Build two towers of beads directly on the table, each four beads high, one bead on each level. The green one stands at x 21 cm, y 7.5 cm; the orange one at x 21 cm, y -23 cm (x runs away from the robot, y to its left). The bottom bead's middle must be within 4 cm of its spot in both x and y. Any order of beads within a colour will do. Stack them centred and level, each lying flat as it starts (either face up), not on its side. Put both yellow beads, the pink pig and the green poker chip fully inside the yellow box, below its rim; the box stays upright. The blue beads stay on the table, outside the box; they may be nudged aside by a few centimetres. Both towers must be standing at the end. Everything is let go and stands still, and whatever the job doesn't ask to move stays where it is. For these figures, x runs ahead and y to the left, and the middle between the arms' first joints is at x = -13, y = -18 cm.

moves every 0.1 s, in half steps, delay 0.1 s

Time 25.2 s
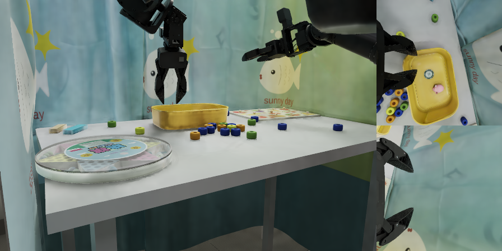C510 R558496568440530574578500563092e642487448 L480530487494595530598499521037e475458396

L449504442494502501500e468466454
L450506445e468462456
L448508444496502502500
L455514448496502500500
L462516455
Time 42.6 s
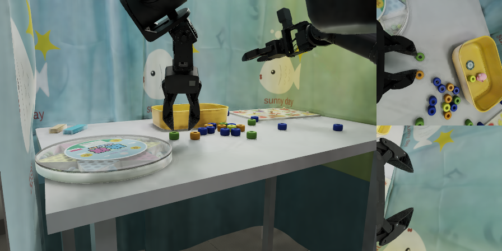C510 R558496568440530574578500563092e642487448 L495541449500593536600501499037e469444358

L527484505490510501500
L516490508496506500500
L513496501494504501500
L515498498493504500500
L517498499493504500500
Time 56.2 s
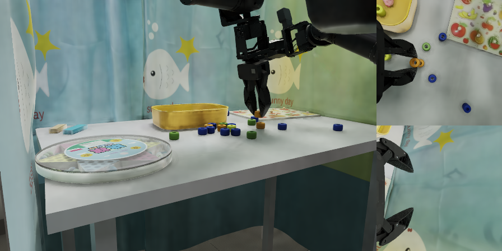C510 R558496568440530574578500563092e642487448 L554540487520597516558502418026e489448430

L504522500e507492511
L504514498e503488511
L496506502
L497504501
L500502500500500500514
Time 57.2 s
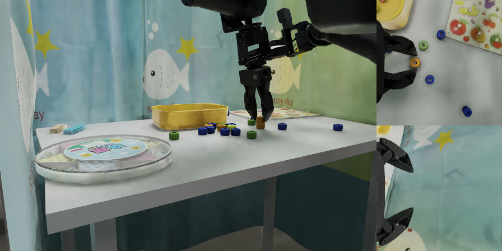C510 R558496568440530574578500563092e642487448 L554544487520597515558501418037e490449431

hold
L497484498500494500500
L492466495500490500500
L482464491498476499500
L472470487501464498500
L468482480499460497500e475518461
L464490478499460497500e467504463
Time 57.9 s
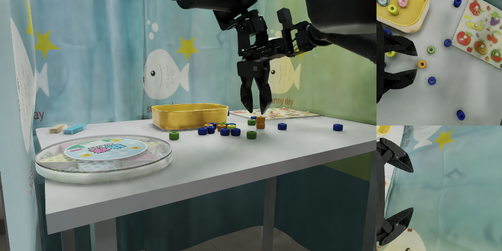C510 R558496568440530574578500563092e642487448 L550536484517597519575500433037e488452425

L454498483500460500500
L456502477500460500500
L461504476500460500500
L462504474498460499500
L461506476498460499500
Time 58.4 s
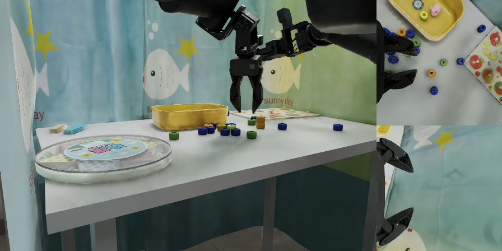C510 R558496568440530574578500563092e642487448 L539536479507597524595501468037e481455414

L463506477500464500500
L476506482500478500500
L484506485498482499500
L481504488498480499500
L480506487500480500500
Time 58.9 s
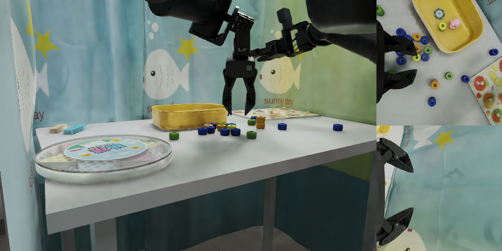C510 R558496568440530574578500563092e642487448 L533537475503597525599501487037e478458406

L485504490500484500500
L492502490500490500500
L493504493500492500500
L492506495500492500500
L490508496500494500500
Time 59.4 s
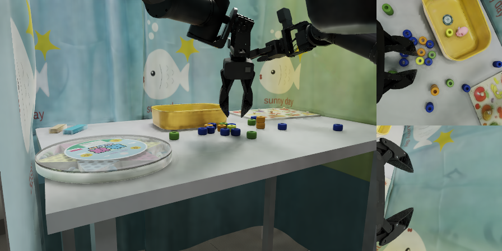C510 R558496568440530574578500563092e642487448 L531539474500597525600501497037e477459402

L492506495500494500500
L492506495500494500500
L495504497
hold
hold
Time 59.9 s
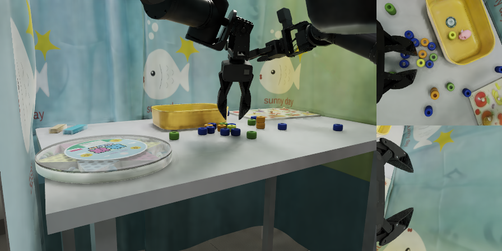C510 R558496568440530574578500563092e642487448 L529540473499597525600501500037e477460399

hold
L500510493
L500522486
L501528484
L502530489
L500530496
L500528496
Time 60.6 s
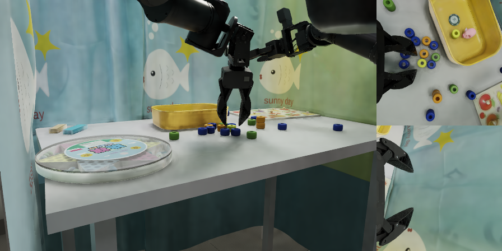C510 R558496568440530574578500563092e642487448 L529546471499597526600501500037e478461398

L500520496
L502514497
L501508506
L503504511
L499502516
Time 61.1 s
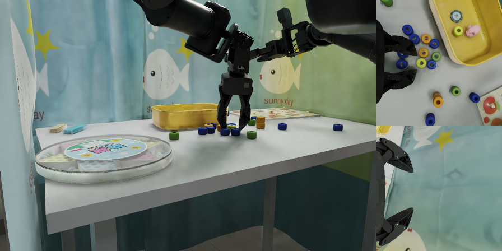C510 R558496568440530574578500563092e642487448 L529549473499597525600501500037e479462399

L501500517
L501500517
L501500517
L501500510500500500482
L501500503500500500482
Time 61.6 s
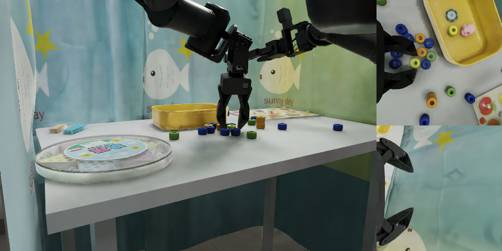C510 R558496568440530574578500563092e642487448 L529549476499597525600501500033e480462402

L500500500498500499486
L500500500498500499493
L499480502500496500493
L496458502502494501493
L483434515504484500490
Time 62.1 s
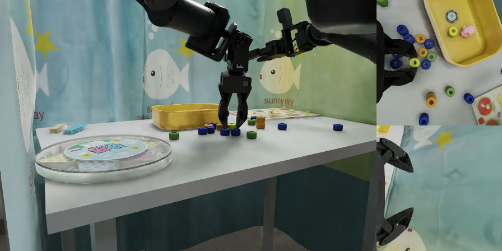C510 R558496568440530574578500563092e642487448 L529545476499597525600501502026e480461402

L468424525504476500490e489492488
L455436533506474502490e490490494
L452454536504476500504
L443470538503478502500
L437476543505476503490
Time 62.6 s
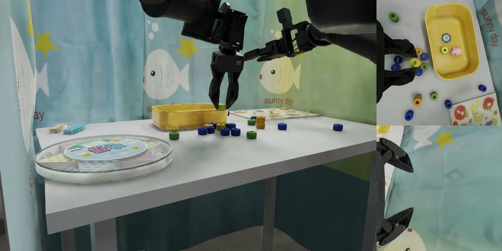C510 R558496568440530574578500563092e642487448 L518531484491596528597502525026e477458401

L437486541503476502490
L437492541504476500490
L436494542504476500504
L438494542503476502500
L437494543503476502490
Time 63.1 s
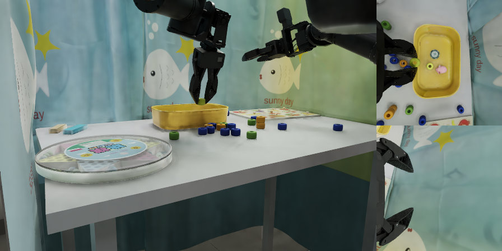C510 R558496568440530574578500563092e642487448 L503530493485595528590502543026e476457403

L439496544503476502490e498484522
L437500543504476500490e500486523
L439506540503478502504
L442518536503478502500
L447524540504476500490
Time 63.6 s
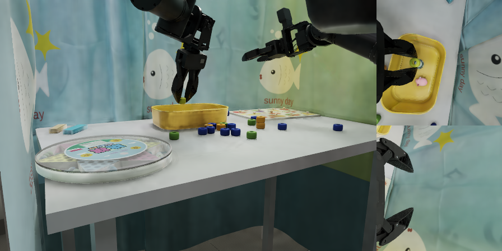C510 R558496568440530574578500563092e642487448 L487532504477593527578501562026e478455408

L455536531502478501490
L467540522502482501490
L480536513502486501504
L490534505500488500500
L496532502500490500490
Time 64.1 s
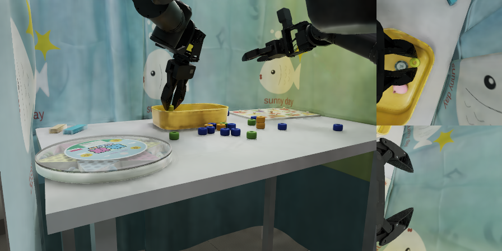C510 R558496568440530574578500563092e642487448 L480539509473593526569500572026e481457412

L498526503500492500490
L499522502
L499516502500496500504
L498514499
L501514498500498500490
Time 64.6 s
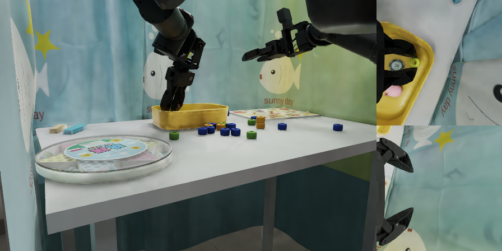C510 R558496568440530574578500563092e642487448 L479544509471592525566500575026e484459414

L501512498
L501512498500498500490
L500512500500496500504
L501512498
L503508499500500500490
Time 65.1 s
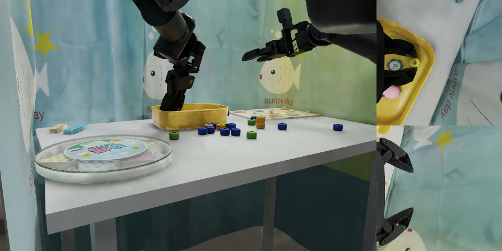C510 R558496568440530574578500563092e642487448 L479546509470592525564500577026e485460414

hold
hold
L501500498500500500504
L501500498500500500514
L500500500498500499512
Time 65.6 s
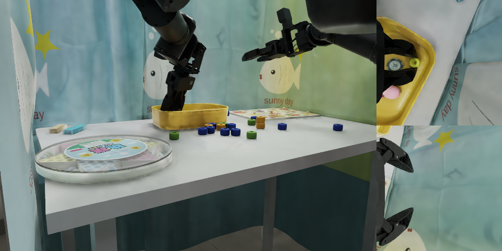C510 R558496568440530574578500563092e642487448 L479547509470592525564500577031e485460414

L500500500498500499509
L500496500
L504478498500504500500
L506462494500510500500
L513454487498522499500
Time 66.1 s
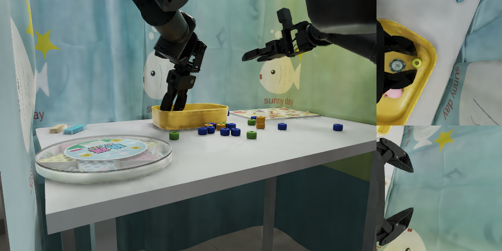C510 R558496568440530574578500563092e642487448 L481544508471593525567501574036e483459413

L519452481497534498500
L521458473496538500500
L525466468497538501500
L531476465497538501500
L532480464496538500500
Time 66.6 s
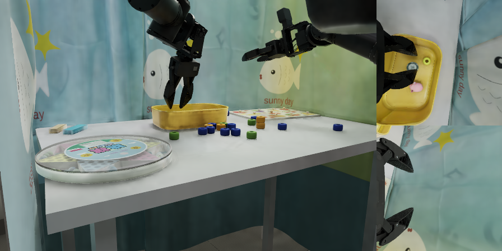C510 R558496568440530574578500563092e642487448 L487535501481594530587502549036e476454407

L533482462496538500500
L533484462496538500500e487492480
L534488460496538500500e490494482
L537488464497536498500
L533490462496536500500
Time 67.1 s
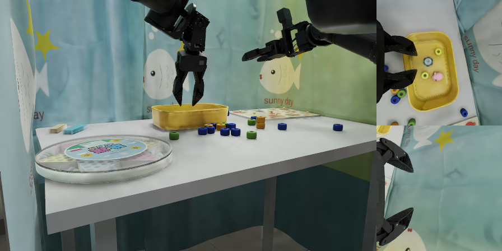C510 R558496568440530574578500563092e642487448 L497532491493595530599502517036e472450403

L533492462496538500500
L534498460496538500500
L534500460497538501500
L533508462496536500500
L530512467496532500500
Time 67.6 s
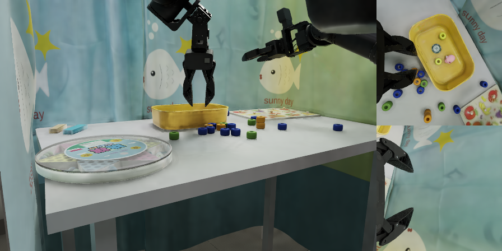C510 R558496568440530574578500563092e642487448 L507532481504596527598502480036e470448401

L519510477497522501500
L514514485497520501500
L507518488497518501500
L509516489497516501500
L508512491498512499500
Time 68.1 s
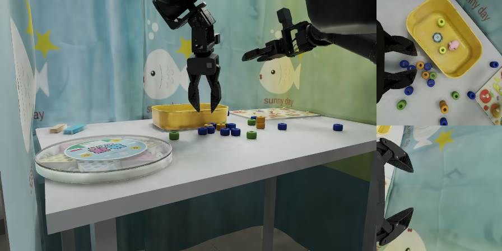C510 R558496568440530574578500563092e642487448 L510536477508597524594501466036e470448401

L506508494500508500500
L502508497500506500500
L501510498498506499500
L498510499e496488510
L498510499499504502500e495486508
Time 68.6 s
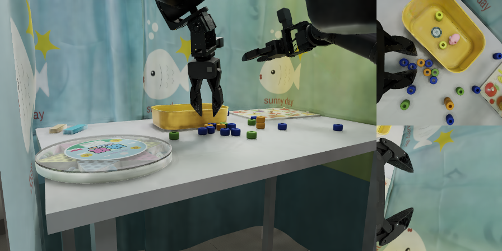C510 R558496568440530574578500563092e642487448 L511538477510597524592500460036e470447401

L498510496499506502500
L497506498
hold
hold
hold
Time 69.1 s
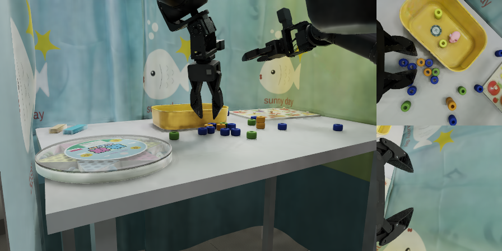C510 R558496568440530574578500563092e642487448 L511540477510597523591501458036e470447403

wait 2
L502510508
L507520516
L508528514
L507532507
L504532500
L506528499
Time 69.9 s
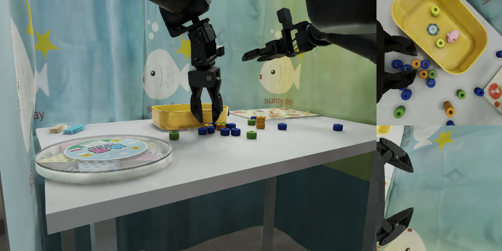C510 R558496568440530574578500563092e642487448 L512545479510597523591501458036e472448405

L504522498
L504516498
L504508498498500499482
L503504499500500500482
L501502498500500500486
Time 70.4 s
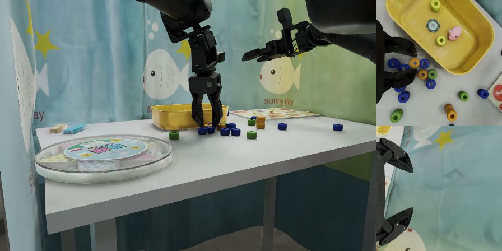C510 R558496568440530574578500563092e642487448 L512548479510597523591501458026e472449405

L501502498500500500493
L504482498500500500493
L507462500500500500493
L524444508
L537438512
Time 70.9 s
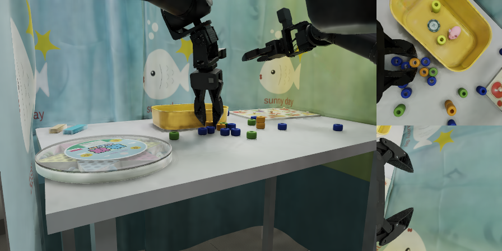C510 R558496568440530574578500563092e642487448 L514543478509597522591501458026e473449406

L556454512
L565470513
L572482510
L573490508
L572492510
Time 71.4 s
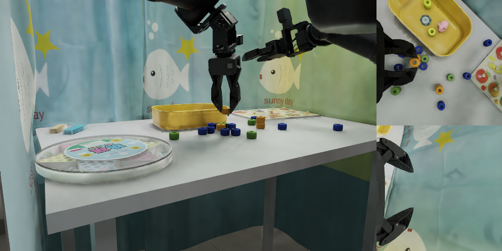C510 R558496568440530574578500563092e642487448 L529535481509597523591501458026e477451412

L573492508
L568494505
L559496504
L546498503
L537498502
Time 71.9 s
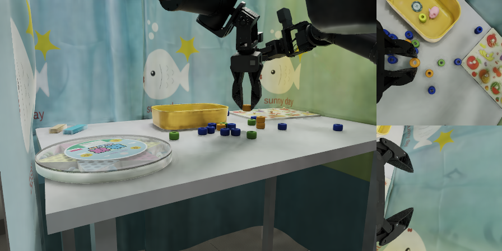C510 R558496568440530574578500563092e642487448 L545533482510597523591501458026e484454419

L529500502
L525500502
L521500501
L516500501
L514502500
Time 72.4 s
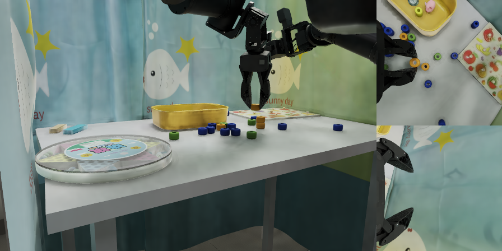C510 R558496568440530574578500563092e642487448 L549533483510597523591501458026e486455422

L512504500
L512504500
L512504500
L512504500
L507504500
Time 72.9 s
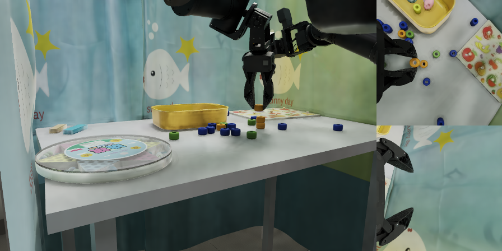C510 R558496568440530574578500563092e642487448 L552534483510597523591501458026e488456423

hold
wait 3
L509506513
L515510526
L512516522
L505522515
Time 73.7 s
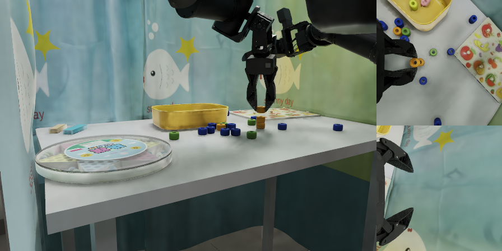C510 R558496568440530574578500563092e642487448 L554536487510597523591501458026e491457425

L501518506
L503512499
L502506501
hold
L500502500500500500514
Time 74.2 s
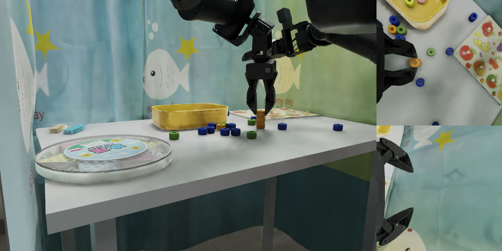C510 R558496568440530574578500563092e642487448 L554539488510597523591501458027e492457426

L500502500500500500512
L501500498500500500509
hold
hold
hold
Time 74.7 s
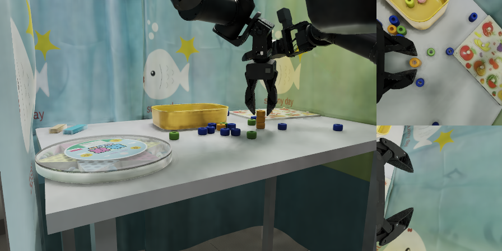C510 R558496568440530574578500563092e642487448 L555539487510597523591501458036e491457425

hold
L497480498500498500500
L492460497500494500500
L471452498500488500500
L449456494500484500500
L434482489502482501500
L430502487503480499500
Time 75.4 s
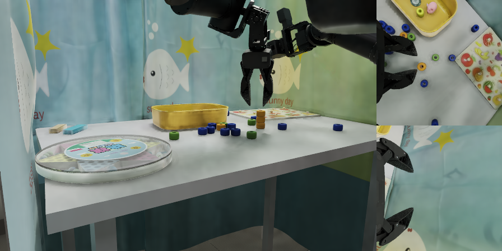C510 R558496568440530574578500563092e642487448 L545531485507597524595501469036e485455420

L430516480500480500500
L430518480500482500500
L438518482500482500500e478512448
L446516485500484500500e486512455
L459514486500488500500
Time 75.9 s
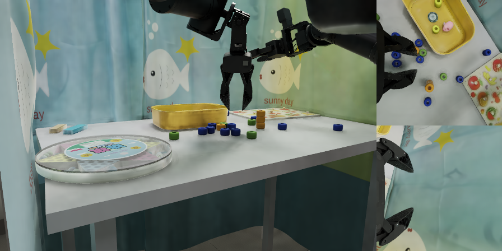C510 R558496568440530574578500563092e642487448 L530535480504597524599501484036e479456409

L466510490500492500500
L474510493500492500500
L476508497502492501500
L482508495
L486506496500496500500
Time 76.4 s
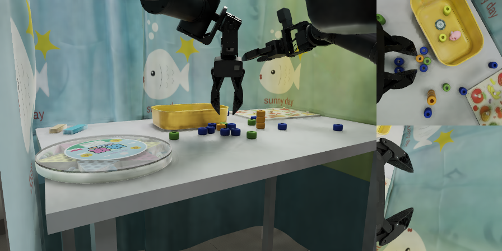C510 R558496568440530574578500563092e642487448 L525537478502597525599501489036e477457404

L489506498
L491506499
L490508501
L490508501500498500500
L489508498
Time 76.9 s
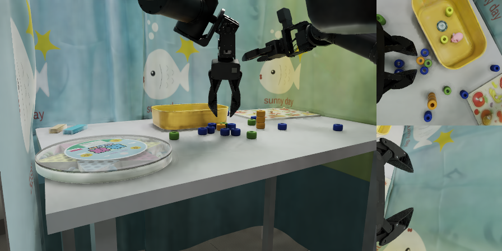C510 R558496568440530574578500563092e642487448 L523539478502597525600500490036e476457403

L492504497
L494502501
hold
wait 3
L498518499
L498536496
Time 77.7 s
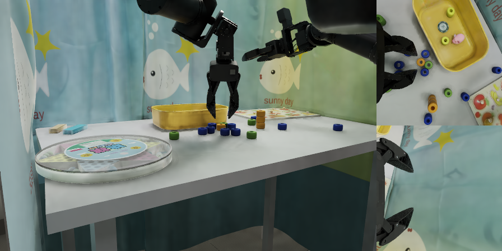C510 R558496568440530574578500563092e642487448 L522541478502597525600501491036e477457402

L498542492
L503538492
L502526497
L503518495
L501508506
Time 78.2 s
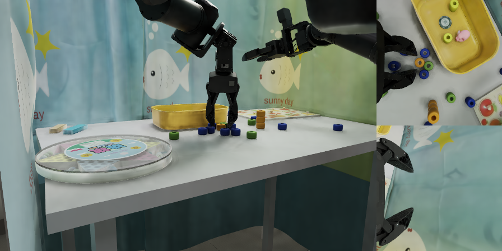C510 R558496568440530574578500563092e642487448 L522548478502597525600501491036e478459402

L503504511
L502500515
L501500517
L501500510500498500482
L500502504500498500482
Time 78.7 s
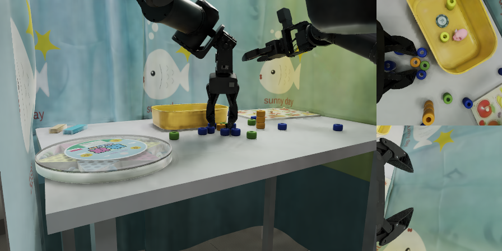C510 R558496568440530574578500563092e642487448 L522549481502597525600500491033e479460404

L498502499500500500486
L499502497500500500493
L508486498500502500493
L515468498500502500493
L533456504500506500490
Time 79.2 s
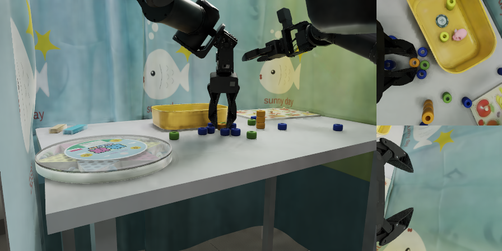C510 R558496568440530574578500563092e642487448 L524546480502597524600500491026e480460405

L544452509502510501490
L558456508503512499490e521510523
L560462507500510500490e525514525
L562466506499510497490
L564468507501510498490
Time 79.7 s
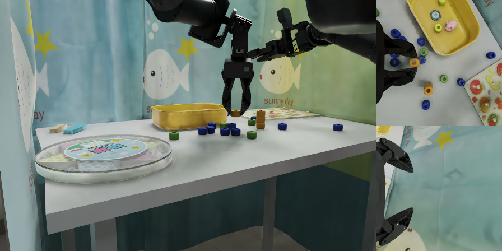C510 R558496568440530574578500563092e642487448 L537536481504597524599500483026e483461410

L535480505502506501490
L536484504500506500490
L534484502500506500490
L540482504501508498490
L521490501
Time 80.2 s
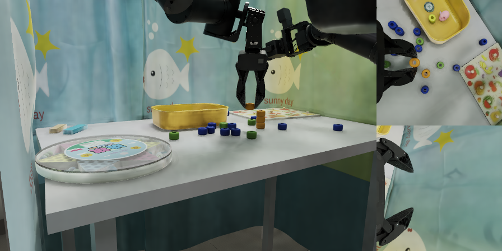C510 R558496568440530574578500563092e642487448 L546531482505597524598500478026e487460416

L518490502e497482517
L518490502500502500490e496480521
L518490502501506503490
L516494501
L514496500
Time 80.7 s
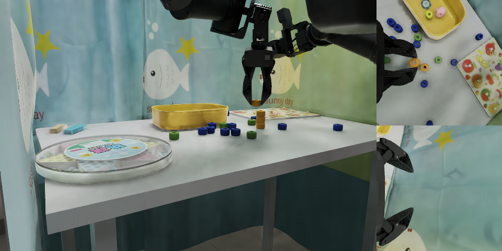C510 R558496568440530574578500563092e642487448 L550530483505597524597501476026e487458419

L511498502
L511498502e494482513
L512498500e493478515
L507498500500504500490
L506500499
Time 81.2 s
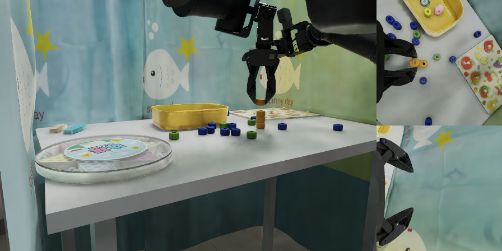C510 R558496568440530574578500563092e642487448 L553529483506597524597500475026e487456421

L503498499
hold
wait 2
L505504515
L510510530
L506518528
